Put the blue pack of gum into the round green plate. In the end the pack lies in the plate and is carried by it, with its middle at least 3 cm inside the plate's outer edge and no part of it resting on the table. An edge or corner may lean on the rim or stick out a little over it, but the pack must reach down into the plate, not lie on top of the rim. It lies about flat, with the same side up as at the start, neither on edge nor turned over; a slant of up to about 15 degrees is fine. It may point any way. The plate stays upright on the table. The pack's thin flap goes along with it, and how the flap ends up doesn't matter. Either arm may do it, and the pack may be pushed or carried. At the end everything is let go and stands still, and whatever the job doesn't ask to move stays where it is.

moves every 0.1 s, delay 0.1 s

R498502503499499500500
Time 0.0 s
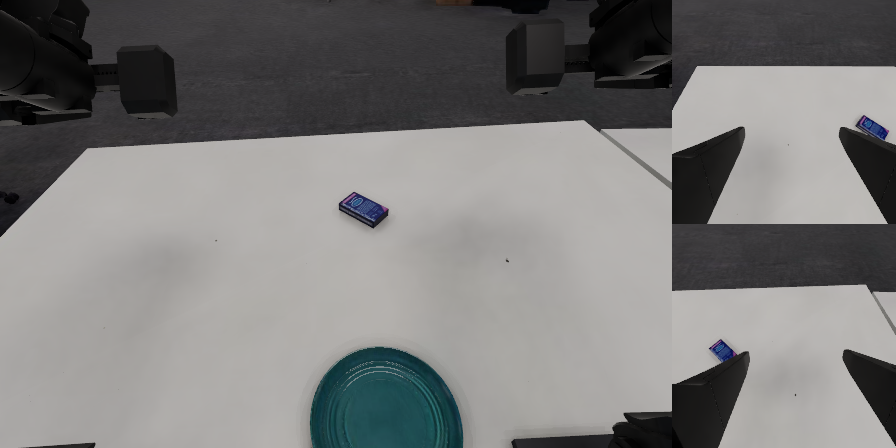C544 R562540351501565576600500499086 L434541347496564577600501504087

R492507511497496499500
R483514521495491497500
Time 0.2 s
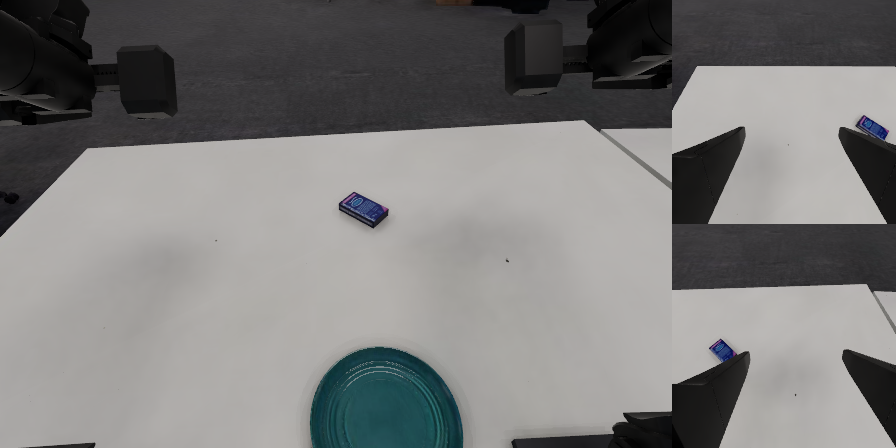C544 R562541352500565576600499500086 L434541347496564577600501504086

R474523530493487496500
R466531536491483496500
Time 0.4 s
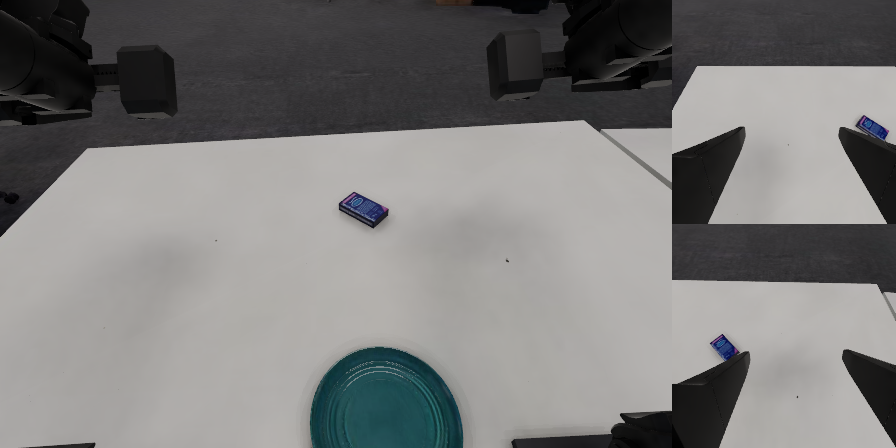C544 R558545356497569572600497507086 L434541347496564577600501504086

R458541539490480495500
R452549538490478495500
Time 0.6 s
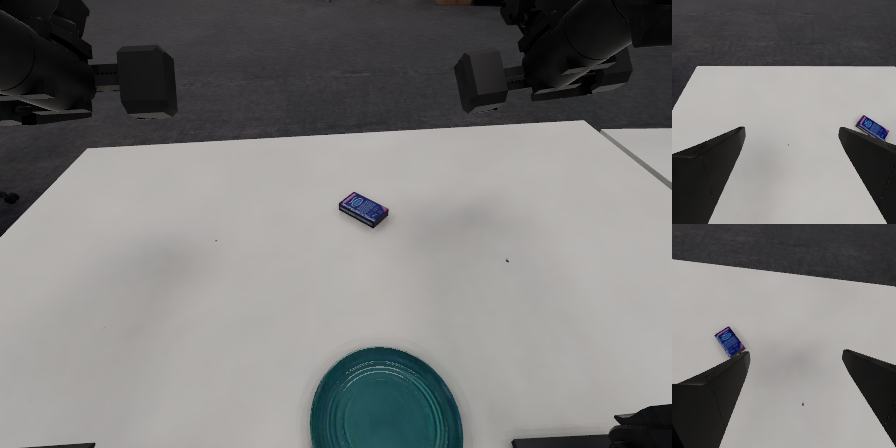C544 R551552364490574567598495520086 L434541347496564577600501504086

R448557535489477495500
R446562530489477495500
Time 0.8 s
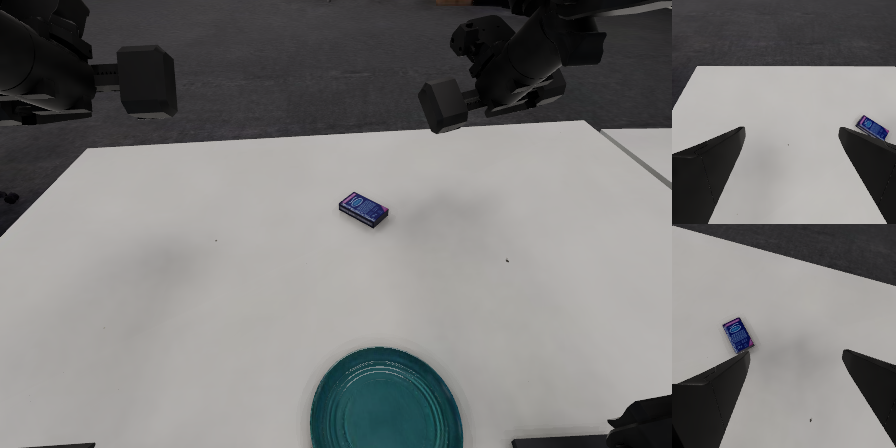C544 R541563371482579558593494536086 L434541347496564577600501504086

R445566523490478495500
R449565516491479496500
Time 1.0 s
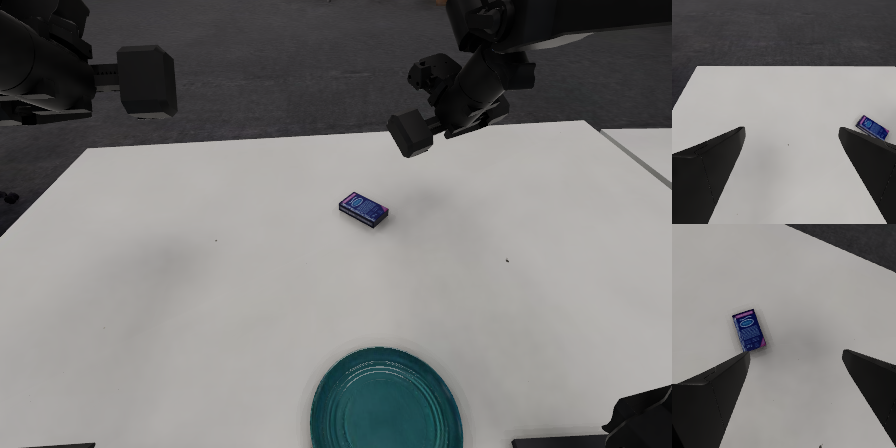C544 R527580377475585546584495554086 L434541347496564577600501504086

R455561509492481497500
R463552504493484498500
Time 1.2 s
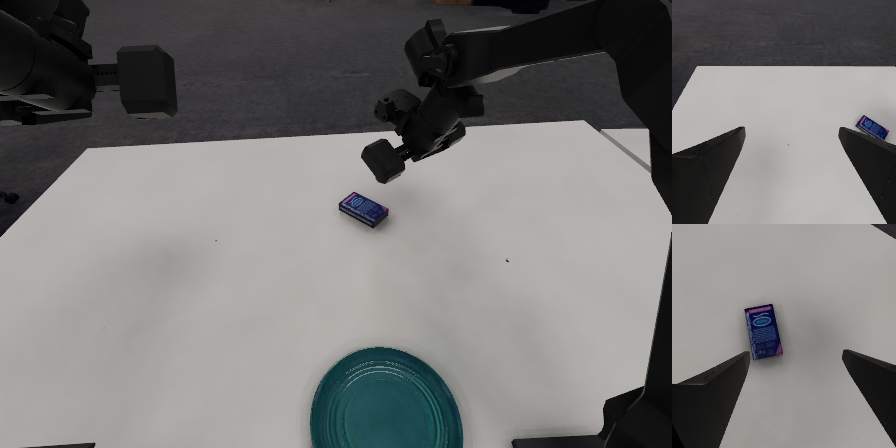C544 R520590378472588539578497563086 L434541347496564577600501504086

R472540501495488498500
R483523500498493499500
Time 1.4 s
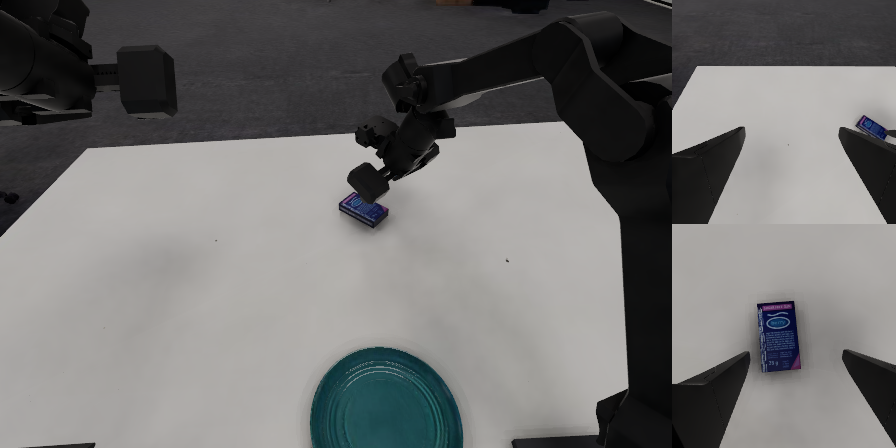C544 R512602378469591530569500572086 L434541347496564577600501504086

R493508501
hold
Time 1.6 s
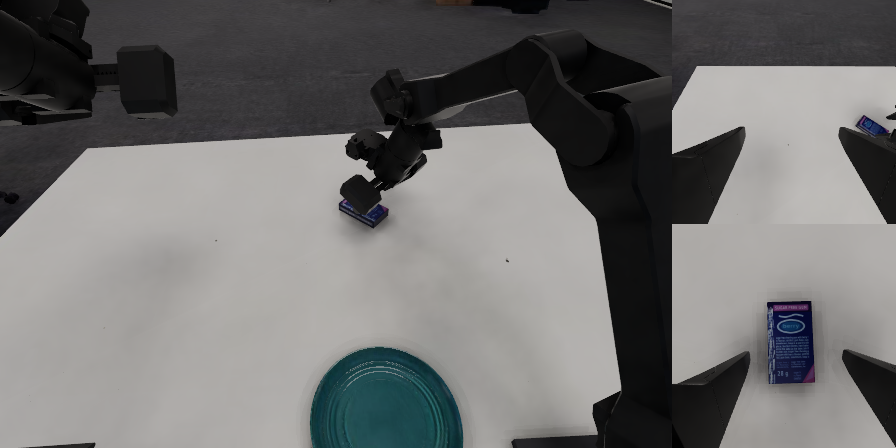C544 R510605378469591529567499574086 L434541347496564577600501504086

hold
hold
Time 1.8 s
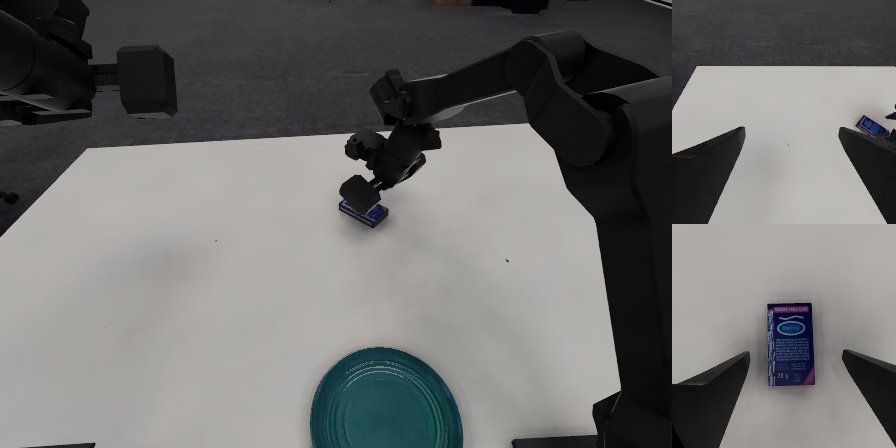C544 R510605378469591529567499574086 L434541347496564577600501504086

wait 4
R496502502500500500495
R491505503500500501495
R491509504501500501490
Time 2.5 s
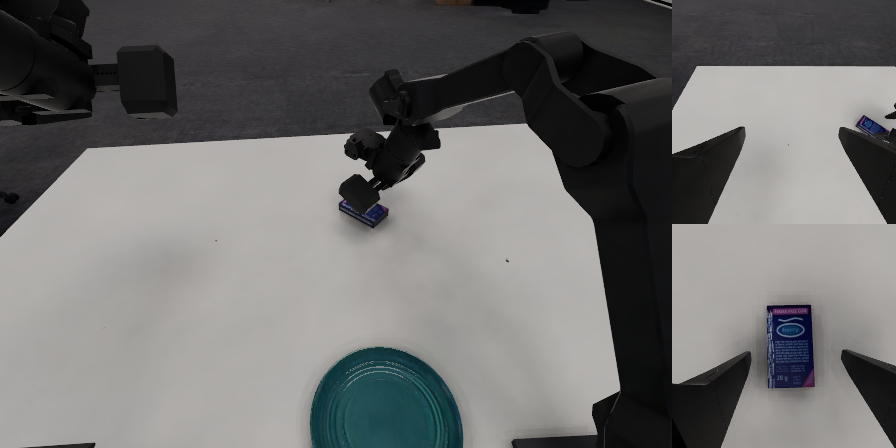C544 R509605379469590529567500574081 L434541347496564577600501504086

R494512504
R497509502
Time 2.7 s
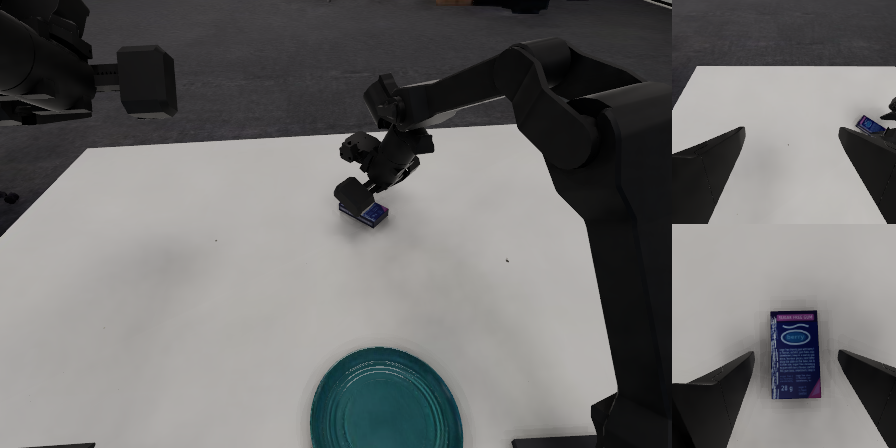C544 R507608380468590530567499574070 L434541347496564577600501504086

R499509501
R498509502500499500495
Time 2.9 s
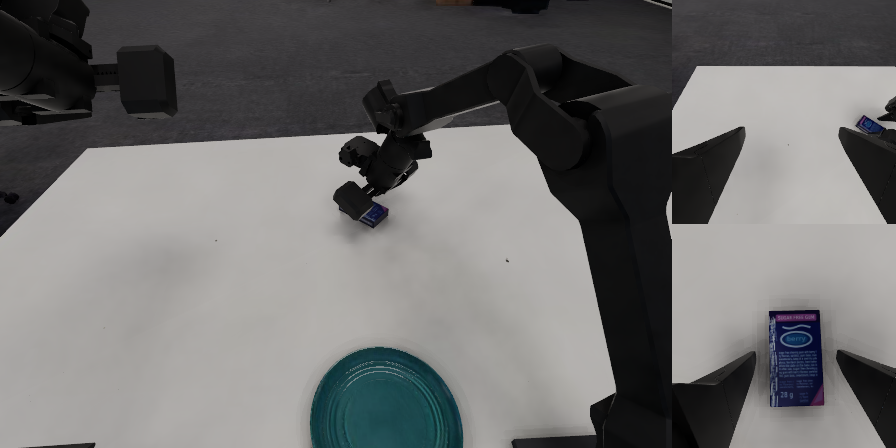C544 R507609380468590530567499574075 L434541347496564577600501504086

R498510502500499500495
R499507502
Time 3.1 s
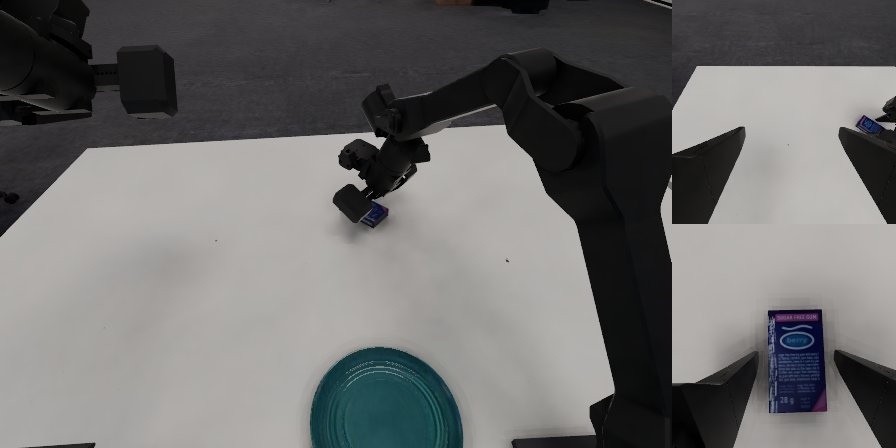C544 R507611380468590529567500574069 L434541347496564577600501504086

R499503501500500500490
R500501500500500500495
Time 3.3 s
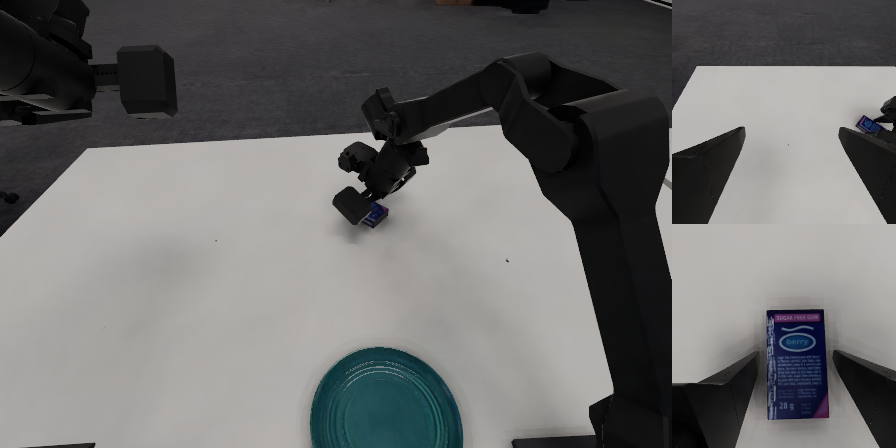C544 R507612380468590529567500574065 L434541347496564577600501504086

R500500500500500500490
R501500501500500500490
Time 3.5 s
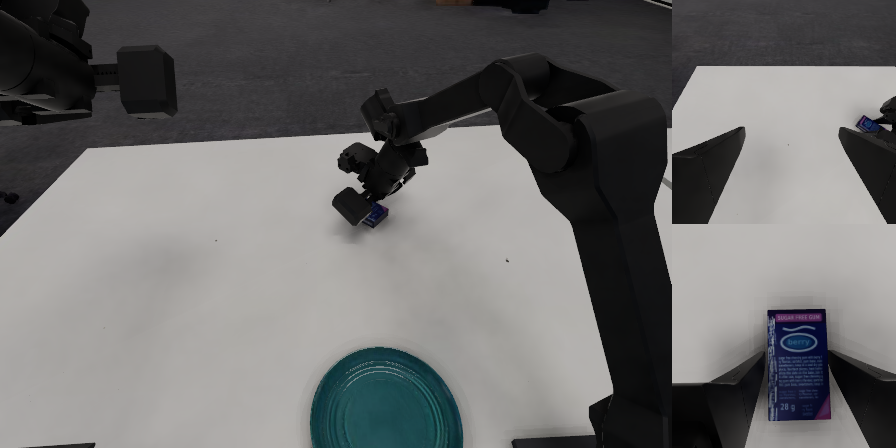C544 R507612380468590529567500575057 L434541347496564577600501504086

R500500501500500500495
R500500500500500500490
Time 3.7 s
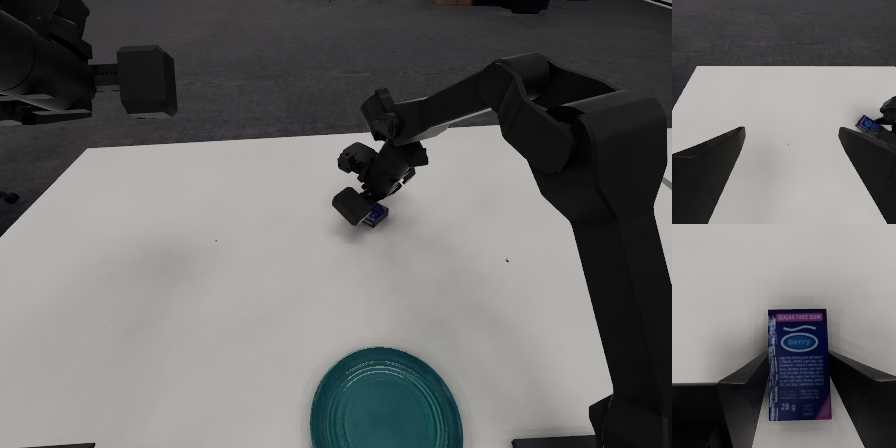C544 R506612380468590529567500575050 L434541347496564577600501504086

R500500500501500500490
R500500500500500500490
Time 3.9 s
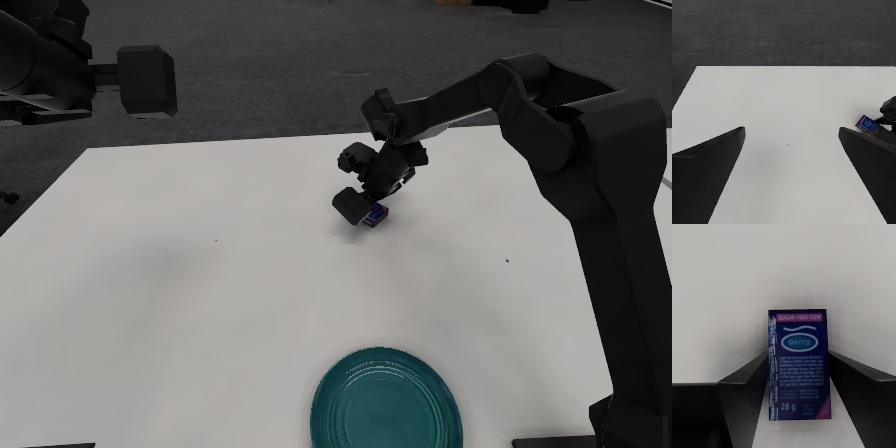C544 R506612380468590529567500575048 L434541347496564577600501504086

R500500500500500500490
R500500500500500500495
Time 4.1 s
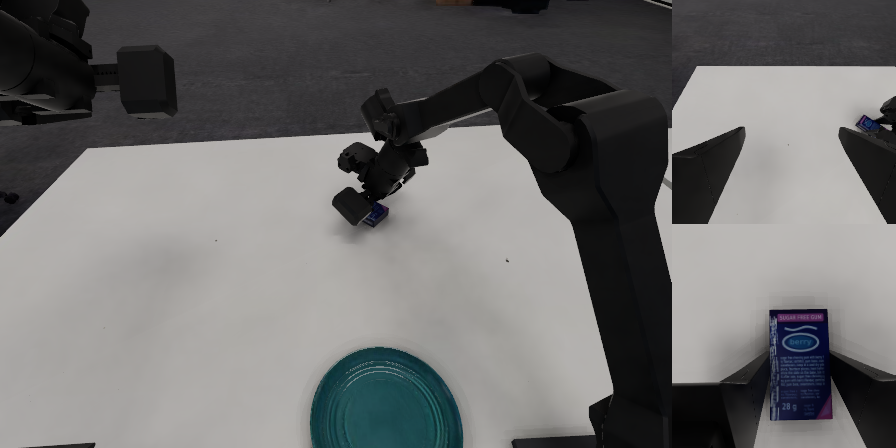C544 R506612380468590529567500575047 L434541347496564577600501504086

R500501500500500500495
R500494500500500500495
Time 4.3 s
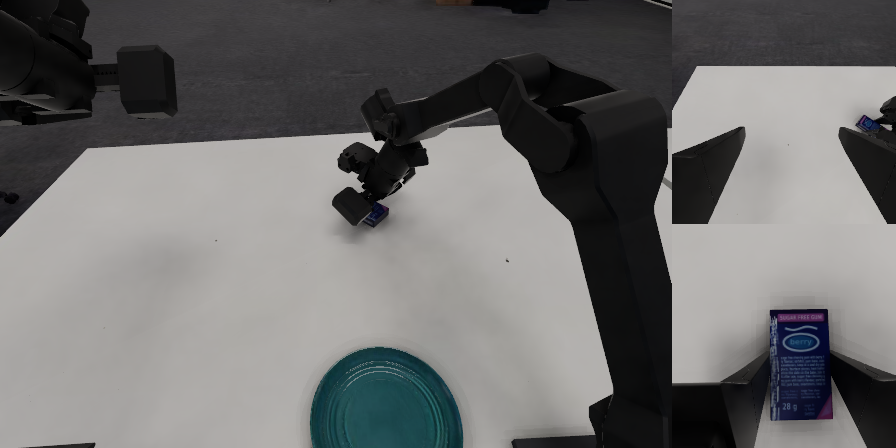C544 R506612380468590529567500575047 L434541347496564577600501504086

R500487500500500500505
R500490500
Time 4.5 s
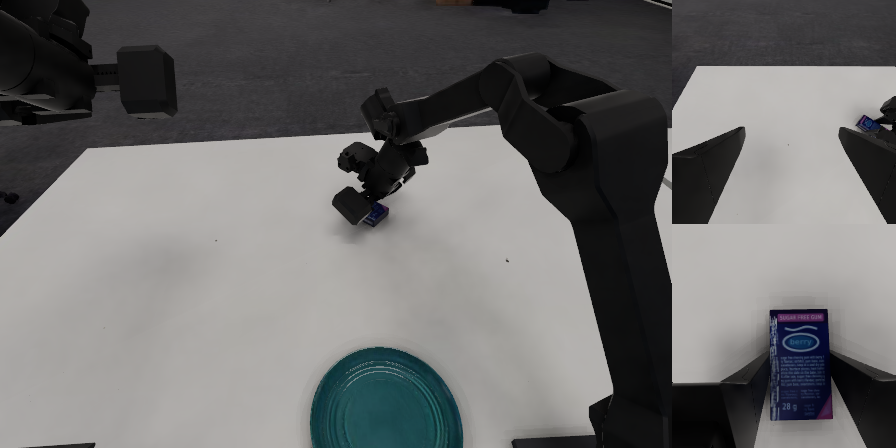C544 R506611380468590529567500575047 L434541347496564577600501504086

R500489500
R500488499
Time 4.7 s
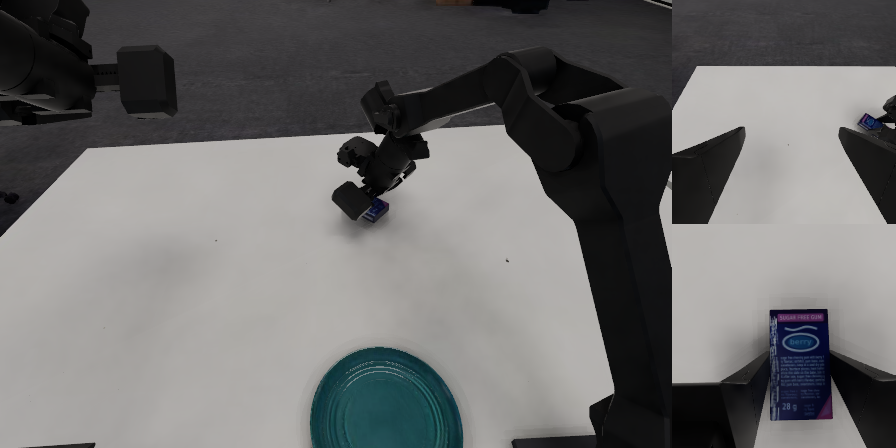C544 R506609380468590529567500575047 L434541347496564577600501504086

R500489500
R500489498
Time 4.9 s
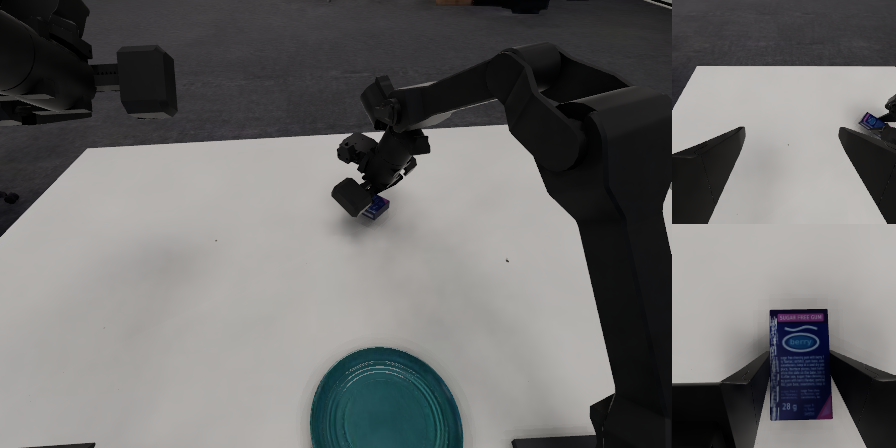C544 R506606380468590529567500575047 L434541347496564577600501504086

R500487498
R500490499
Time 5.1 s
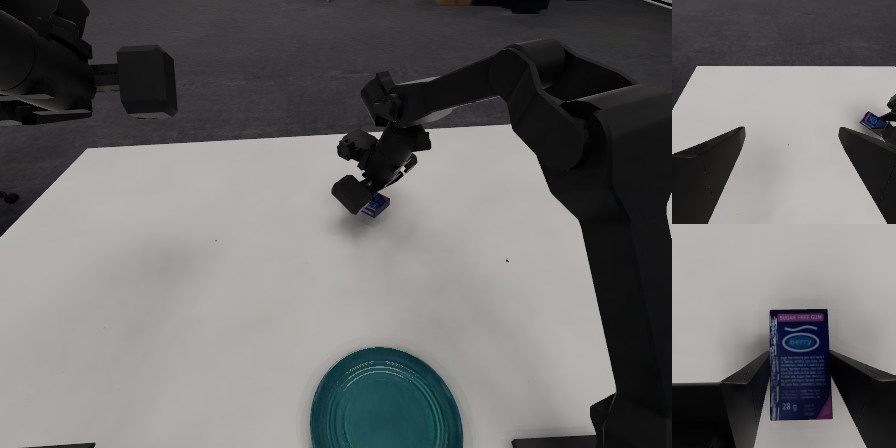C544 R507605380468590529567500575047 L434541347496564577600501504086

R500490498
R500488495
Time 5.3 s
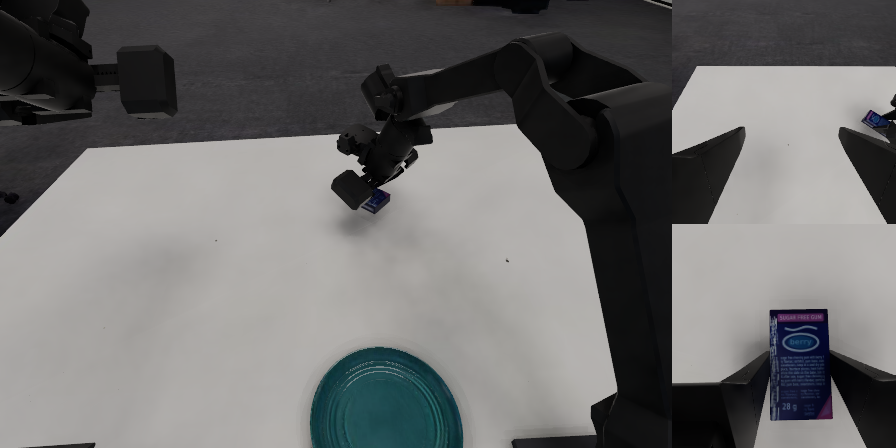C544 R506603380468590529567500575047 L434541347496564577600501504086

R500490496
R500496499
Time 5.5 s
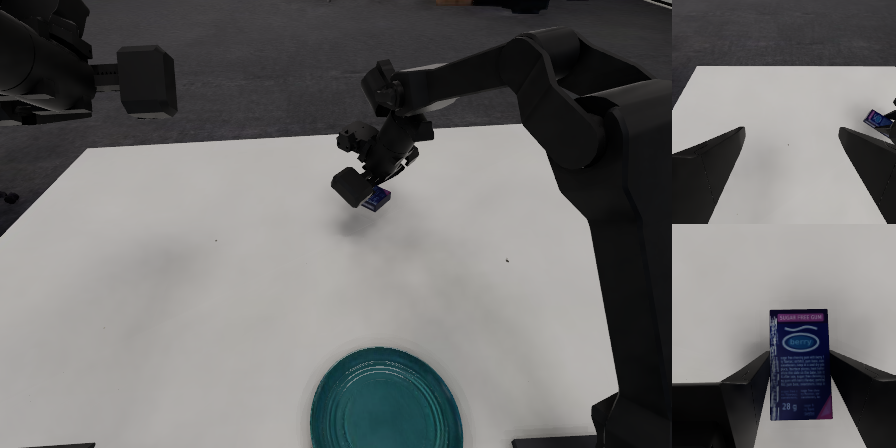C544 R507601379468590529566500575047 L434541347496564577600501504086

hold
hold
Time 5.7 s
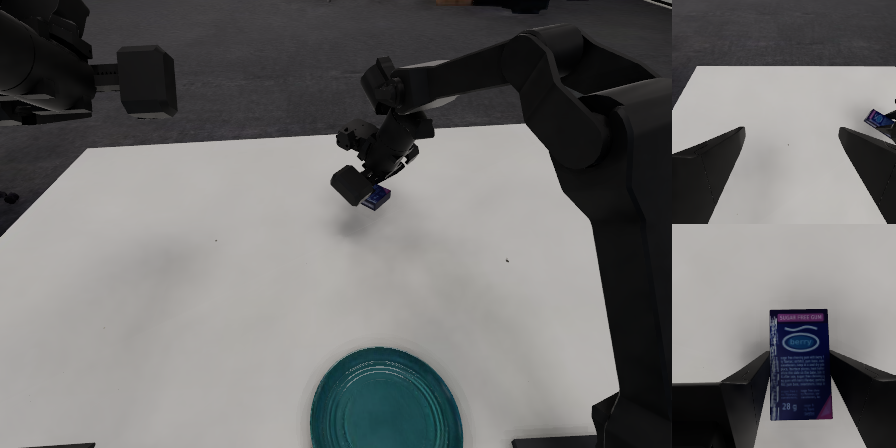C544 R506600379468590529566499575047 L434541347496564577600501504086

hold
R498499496500499500500
R493497484500494500500
R486495467500488499500
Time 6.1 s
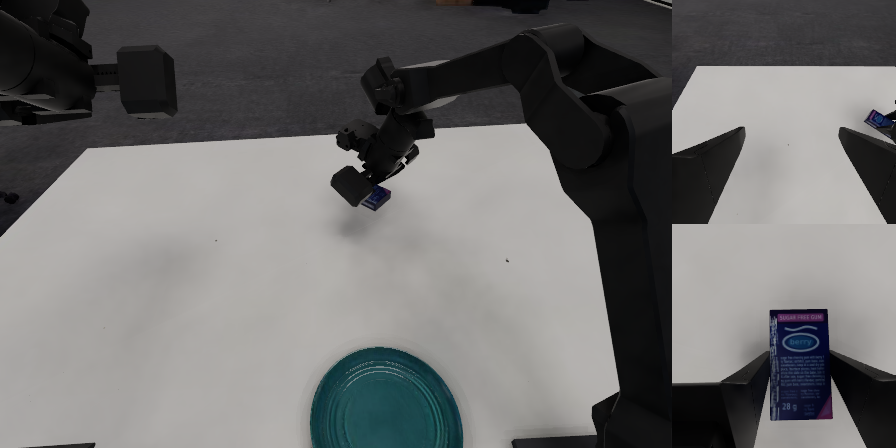C544 R506600376467590528565500576047 L434541347496564577600501504086

R481493451500482498500
R480493437499477498500
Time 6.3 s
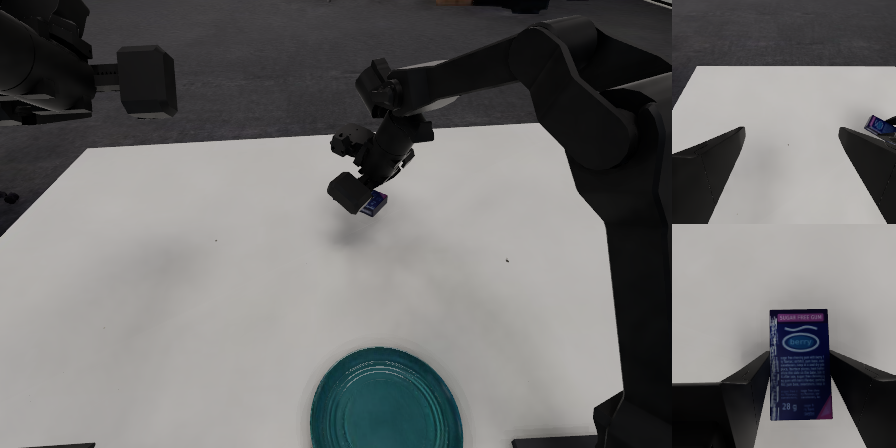C544 R503598370466590525558499581047 L434541347496564577600501504086

R482494425499473498500
R487496416500470498500
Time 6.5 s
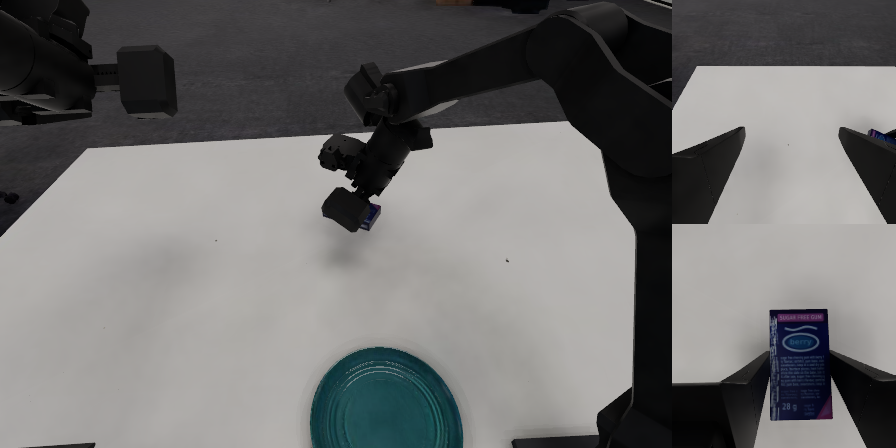C544 R499596357463591519543499590047 L434541347496564577600501504086

R493499411500468499500
R500502409500467499500
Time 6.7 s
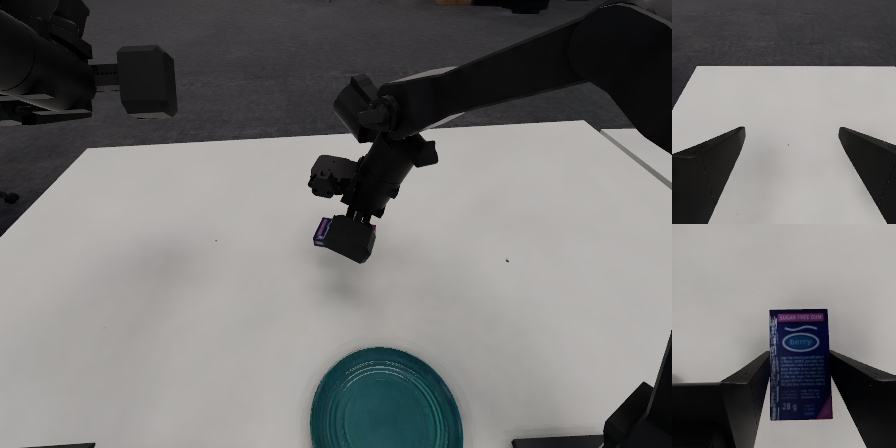C544 R496595335460591508517499598047 L434541347496564577600501504086

R507505410500468500500
R513509415500469500500
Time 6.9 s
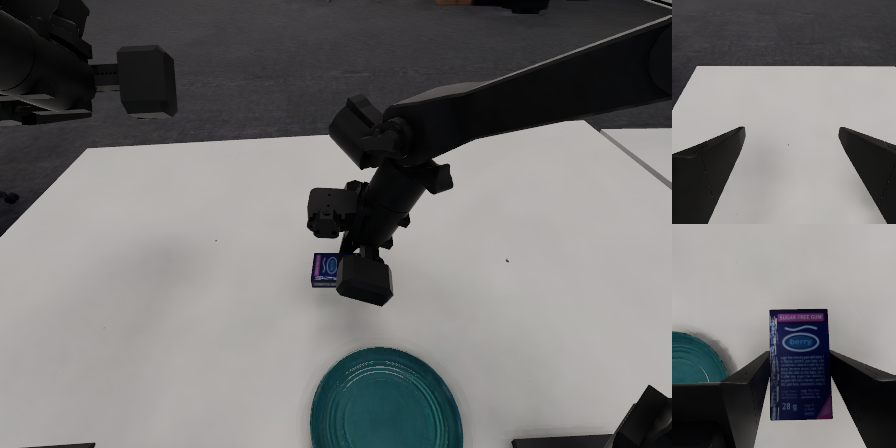C544 R498595317459591498495499600047 L434541347496564577600501504086

R517512423500472501500
R520512434500475501500
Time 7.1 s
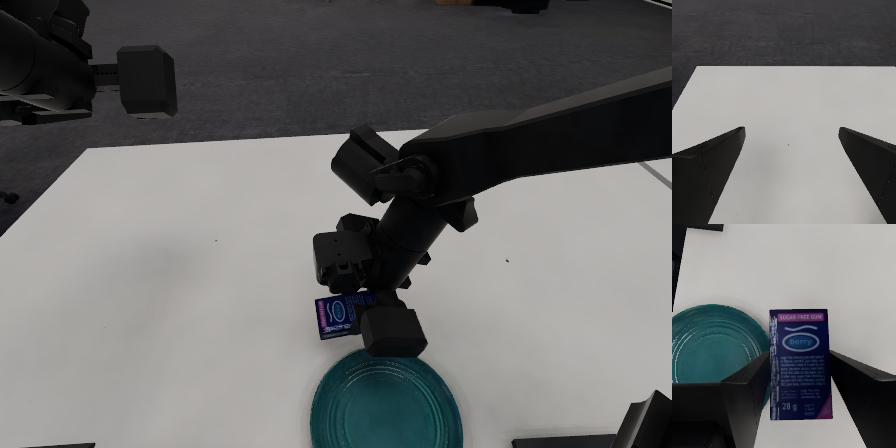C544 R500597305459591492479500598047 L434541347496564577600501504086

R520512447500480501500
R516509462500485502500
